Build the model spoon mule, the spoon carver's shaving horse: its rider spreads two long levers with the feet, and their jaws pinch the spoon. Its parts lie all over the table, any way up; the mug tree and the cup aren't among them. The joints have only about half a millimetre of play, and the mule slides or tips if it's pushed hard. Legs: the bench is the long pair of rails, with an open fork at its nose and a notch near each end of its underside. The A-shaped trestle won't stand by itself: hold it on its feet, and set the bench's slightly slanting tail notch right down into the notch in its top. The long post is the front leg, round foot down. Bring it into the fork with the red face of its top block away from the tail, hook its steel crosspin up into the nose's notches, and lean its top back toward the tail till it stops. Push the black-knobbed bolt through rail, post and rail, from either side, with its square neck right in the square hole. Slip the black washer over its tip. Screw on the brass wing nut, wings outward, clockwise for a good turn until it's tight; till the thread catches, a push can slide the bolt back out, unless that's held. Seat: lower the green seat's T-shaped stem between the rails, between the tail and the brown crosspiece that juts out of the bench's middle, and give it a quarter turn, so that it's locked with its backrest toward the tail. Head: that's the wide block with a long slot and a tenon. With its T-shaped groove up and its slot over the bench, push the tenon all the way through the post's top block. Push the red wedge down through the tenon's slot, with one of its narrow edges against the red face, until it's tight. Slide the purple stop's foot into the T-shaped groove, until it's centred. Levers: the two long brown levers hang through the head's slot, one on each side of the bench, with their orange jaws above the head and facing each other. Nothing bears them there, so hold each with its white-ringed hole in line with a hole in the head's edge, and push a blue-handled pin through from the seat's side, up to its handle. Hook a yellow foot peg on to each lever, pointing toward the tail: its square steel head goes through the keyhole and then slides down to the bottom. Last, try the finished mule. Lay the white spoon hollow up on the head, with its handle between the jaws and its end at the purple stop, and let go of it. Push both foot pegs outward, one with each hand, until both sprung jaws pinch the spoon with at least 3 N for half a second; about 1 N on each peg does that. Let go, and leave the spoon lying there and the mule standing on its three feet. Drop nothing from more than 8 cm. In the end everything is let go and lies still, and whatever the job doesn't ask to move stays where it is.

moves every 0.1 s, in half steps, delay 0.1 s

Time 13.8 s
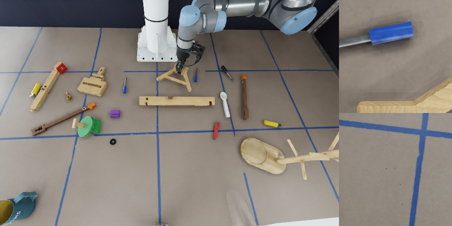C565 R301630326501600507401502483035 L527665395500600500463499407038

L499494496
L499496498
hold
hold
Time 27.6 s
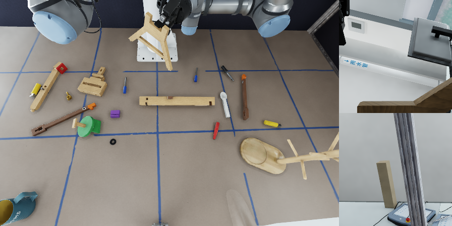C565 R462547338542532415409514460035 L495578360445497416478597511038

R522594729544414572500
R503582727543416567500
R487566708537424556500
R479550675532436545500
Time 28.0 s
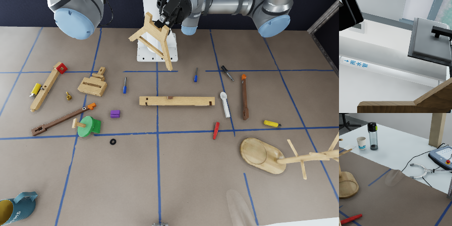C565 R466558363553560440426499433035 L495578360445497416478597511038

R481534631524452531500
R486520586516468520500
R492512550509480510500
R496506528504490505500
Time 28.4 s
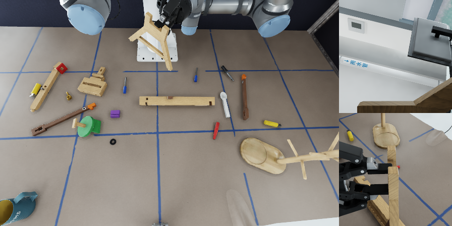C565 R464563380554574459442497418035 L495578360445497416478597511038

R498502515501494502500
R500502508
R501500504
hold
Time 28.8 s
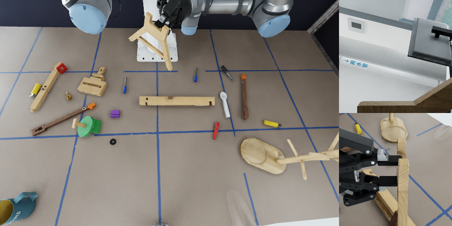C565 R464564383554575462445497417035 L495578360445497416478597511038

hold
hold
hold
hold
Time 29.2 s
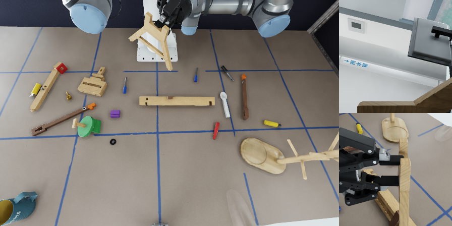C565 R464564383554575462445497416035 L495578360445497416478597511038

R504502499
R513510494499500496500
R526522488498500492500
R539536482495500489500
R551550474491498484500
R562560469488498481500
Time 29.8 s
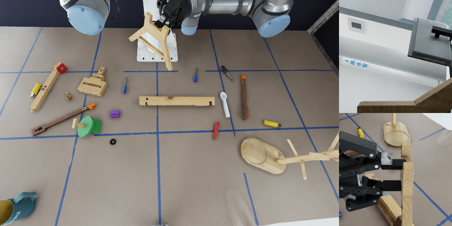C565 R467566382556573461446498416035 L495578360445497416478597511038

R566570462485498477500
R567576459484498475500
R564580456484500475500
R555582454484500475500
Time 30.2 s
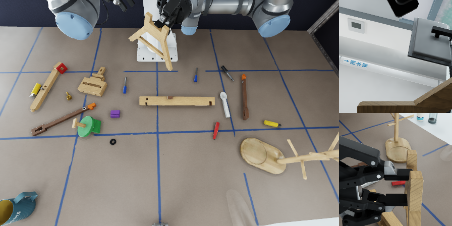C565 R475573378563565458446498416035 L495578360445497416478597511038

R547578455484500475500
R537574458485500477500
R527564463485500479500
R518554470489500483500
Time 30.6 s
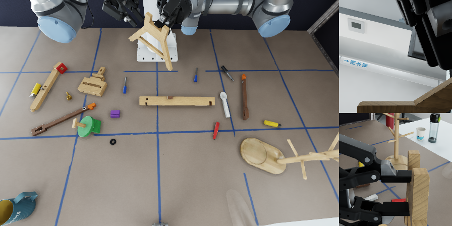C565 R481583373570555454446498416035 L495578360445497416478597511038

R510540476490500488500
R506528484493500492500
R502518491 L498498501501502502461
R500512494 L498498501501502502460
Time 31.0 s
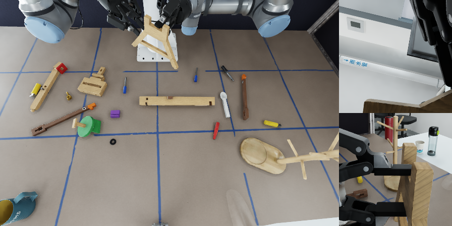C565 R483587370573548452446498416035 L495579360446498416479597511040

R499508496 L498496501501502502460
R498506499 L499496502
R498506499 L499496502
R498506499 L499496502
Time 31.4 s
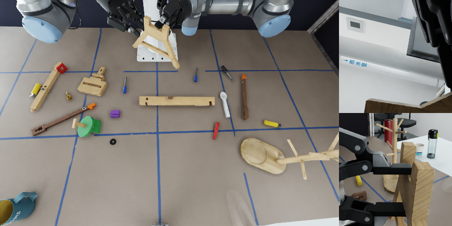C565 R483588370574547452446498416035 L495579360446498416479597511041

R498506499 L499496502
R498506499 L499496502
R498504499 L499496502
R498504499 L499496502
R498504499 L499496502
R498504499 L499496502
R498504499 L499496502
R498504499 L499496502
R498504499501500502464 L499496502
R498504499501500502464 L499496502
R498504499501500502464 L499496502
R498504501 L499496502
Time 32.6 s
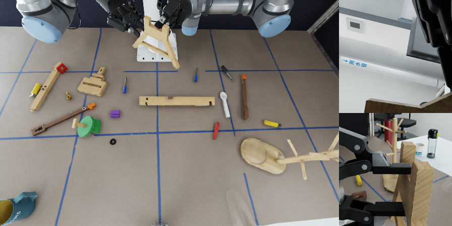C565 R483588370573547452446498416027 L495579360445498416479597511041

R503504503502500501480 L499496502499500502460
L499496502499500502460
L499496502500500500460
L499498502
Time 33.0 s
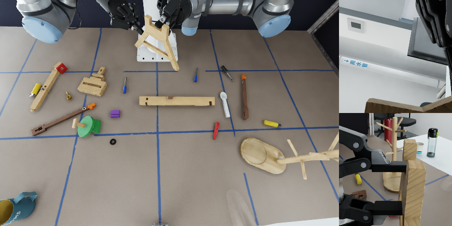C565 R483588370573548452446498416000 L495579360445497416479597511042

L499498502
L499498502
L499496502
L499498502
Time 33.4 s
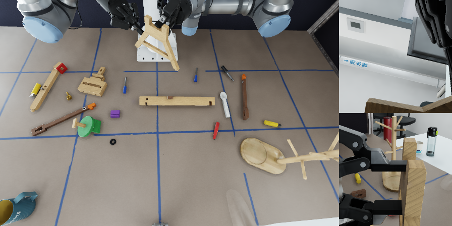C565 R483588370573548452446498416000 L495579360446498416479597511042

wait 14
R495500504
R491498505
R492496507
R488496508
R488494508
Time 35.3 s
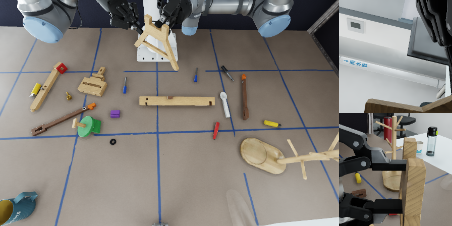C565 R483588370573548452446498416000 L495579360445498416479597511041

R487494506
R487494506
R489496505
R491496505
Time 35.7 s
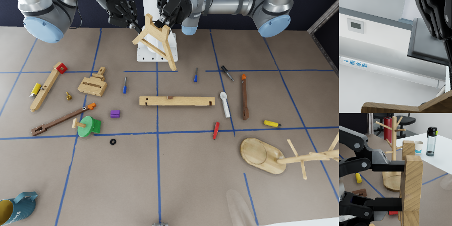C565 R481587371573548452446498416000 L495579360445498416479597511039

R491496505
R491496505
R491498505
R493498504
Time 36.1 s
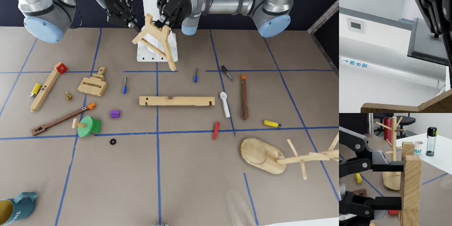C565 R481587371573548452446498416000 L495579360445498416479597511039

R493498504
R493498504
R493498504
R493496504
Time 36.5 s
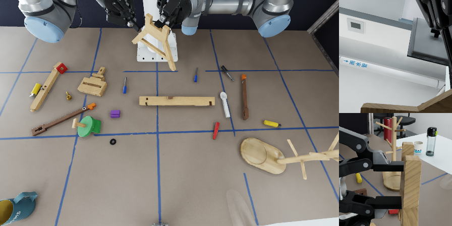C565 R480586372573548452446498416000 L495579360445498416479597511039

R493496504
R491496505
R491496505
R493498504
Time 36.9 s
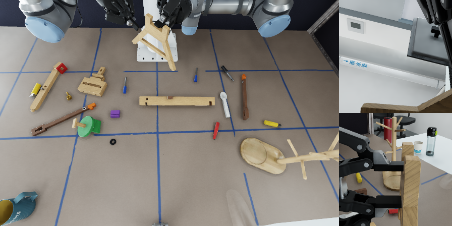C565 R479586372573548452446498416000 L495579360445498416479597511039

R494498502500500500536
R496500501500500500536
R496500501500500500536
R498500501500500500535
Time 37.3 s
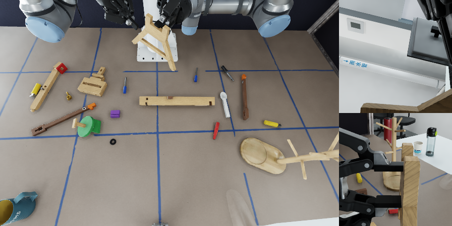C565 R479585373573548452446498416008 L495579360445498416479597511039

R498500501500500500520
hold
hold
hold
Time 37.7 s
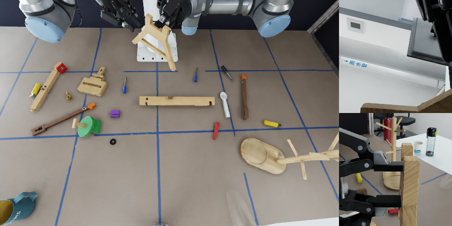C565 R478585373573548452446498416036 L495579360445498416479597511039

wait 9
R505504496
R509506495499500496500
R512510492
R514510490498500494500
R516512489
R512510490497502497500
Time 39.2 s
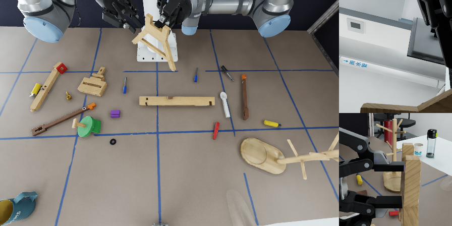C565 R480586372574547452446499416036 L495579360445498416479597511039

R512510490
R510508491497502497500
R510508493
R510508493
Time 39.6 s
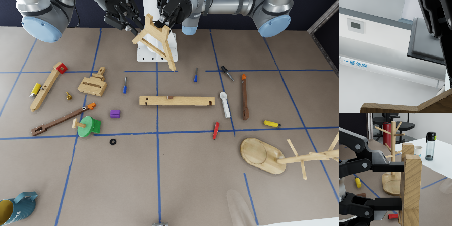C565 R481587371574546451445499416036 L495579360445498416479597511039

R510508493499502496500
R508506493
R507506494
R507506494
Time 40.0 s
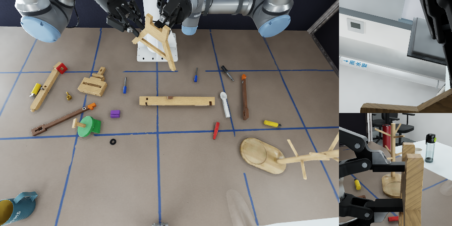C565 R483588371574544450445499417036 L495579360445498416479597511039

R505504494
R505504494499500498500
R505504494
R505504494
